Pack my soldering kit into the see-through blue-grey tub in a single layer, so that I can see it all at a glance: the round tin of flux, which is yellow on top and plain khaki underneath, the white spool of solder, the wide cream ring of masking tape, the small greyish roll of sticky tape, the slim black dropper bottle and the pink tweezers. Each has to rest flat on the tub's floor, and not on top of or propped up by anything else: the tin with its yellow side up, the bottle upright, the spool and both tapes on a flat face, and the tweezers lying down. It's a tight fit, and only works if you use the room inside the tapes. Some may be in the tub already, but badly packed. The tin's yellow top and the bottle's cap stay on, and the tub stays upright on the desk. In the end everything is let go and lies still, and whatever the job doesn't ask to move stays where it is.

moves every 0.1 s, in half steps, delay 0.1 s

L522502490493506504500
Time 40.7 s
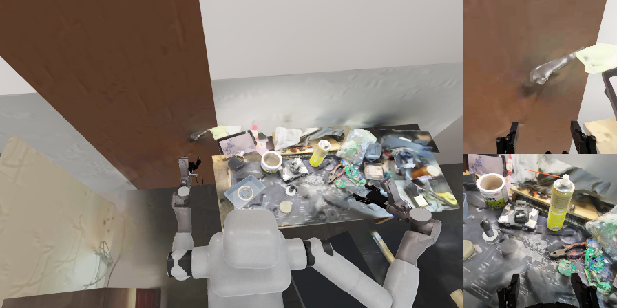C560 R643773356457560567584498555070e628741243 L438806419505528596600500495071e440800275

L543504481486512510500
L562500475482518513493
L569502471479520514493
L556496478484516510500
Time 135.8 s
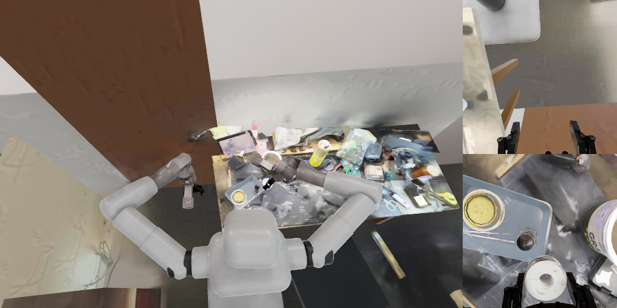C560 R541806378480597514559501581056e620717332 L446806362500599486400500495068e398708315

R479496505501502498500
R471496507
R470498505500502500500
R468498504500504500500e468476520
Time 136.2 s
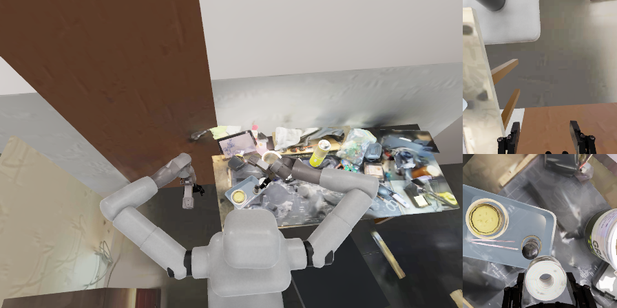C560 R536806378481597514561500579056e615712335 L446806362500599486400500495068e398708315

R468498504e465472519
R475496506503502497500
R475498506
R472500503500502500500
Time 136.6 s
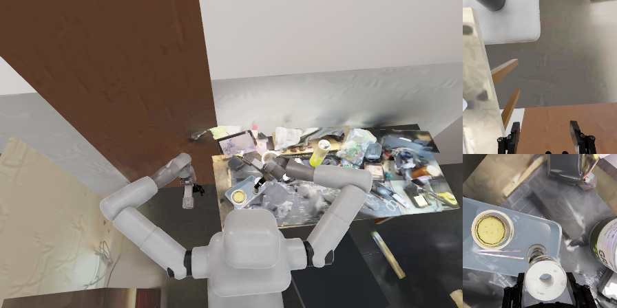C560 R530806379482597515563500578056e609709339 L446806362500599486400500495068e398708315

R472500503
R474500502500502500500
R476500502500504500500
R478500503e478488510
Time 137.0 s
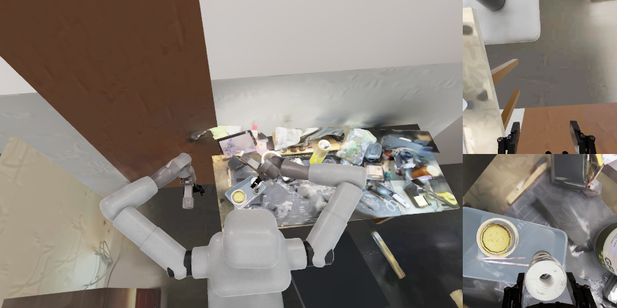C560 R526806379482597515565500576056e605708342 L446806362500599486400500495068e398708315

R482498502e481488507
R486498503
R486498503502502500500
R486500503
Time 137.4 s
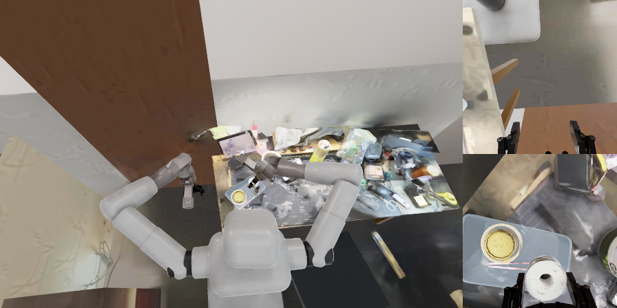C560 R523806379482597515565500576056e602707343 L446806362500599486400500495068e398708315

R486500501
R486500501
R486498501
R488498501500502502500
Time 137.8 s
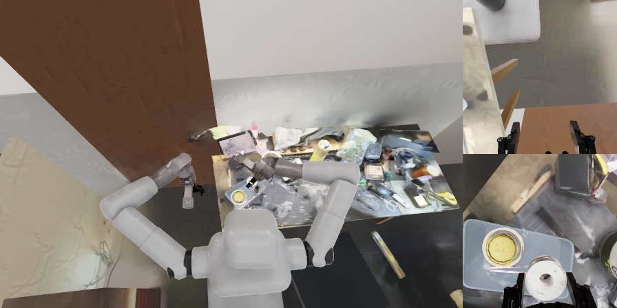C560 R521806380482597516566500575056e600707344 L446806362500599486400500495068e398708315

R488498501
R488498501
R490498500
R490498502
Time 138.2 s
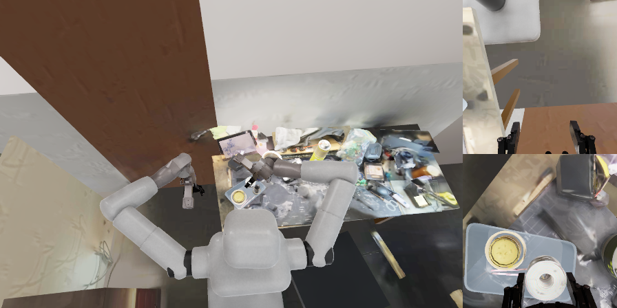C560 R519806380482597516566500575056e598707345 L446806362500599486400500495068e398708315

R488500503
R486500501500502500500
R486498501
R486498501e495512505
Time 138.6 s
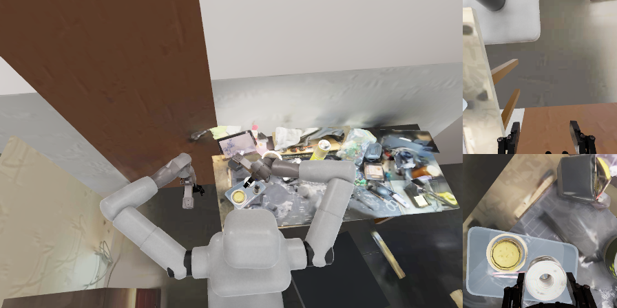C560 R518807380482597516567500574056e597707345 L446806362500599486400500495068e398708315

R492498502e501514504
R495500497
hold
hold
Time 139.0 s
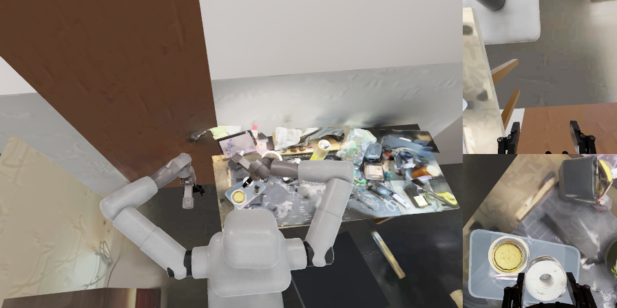C560 R516806380482597516567500574056e596709346 L446806362500599486400500495068e398708315

hold
R498510500
R499522502
R500530500
R500530500
R500530500
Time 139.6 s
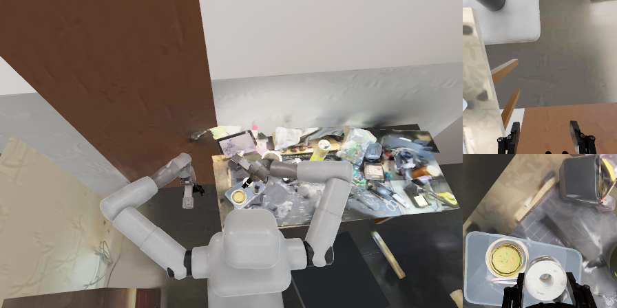C560 R516810380482597516567500574056e596711347 L446806362500599486400500495068e398708315

R500530500
R500532498
R500530500
R500526500e501524504
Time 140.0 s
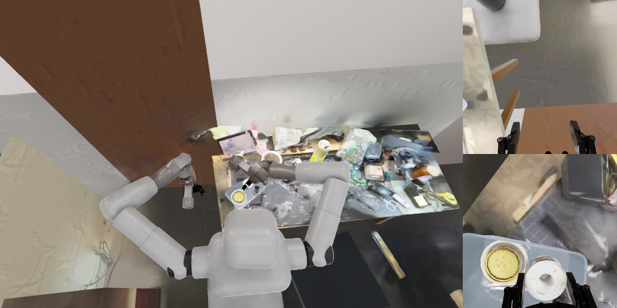C560 R516816381482597516567500574056e595714348 L446806362500599486400500495068e398708315

R500522500e501524504
R500522498
R500520502
R500518500
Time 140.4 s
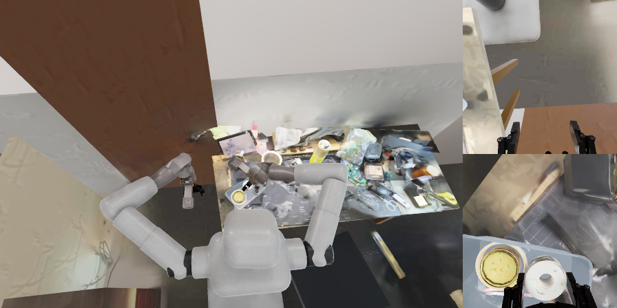C560 R516821381482597516567500574056e595718349 L446806362500599486400500495068e398708315

R500516500
R500514500
R500514500
R500514500
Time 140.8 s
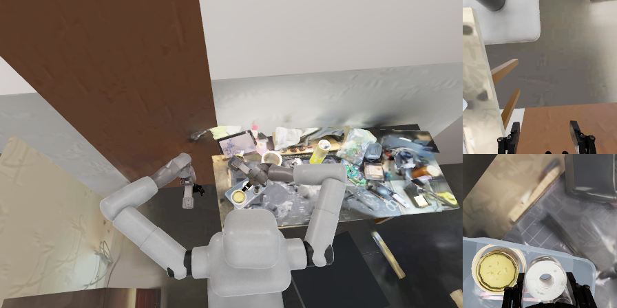C560 R516823381482597516567500574056e594720349 L446806362500599486400500495068e398708315

R500512498
R500512500
R500512500
R500510500
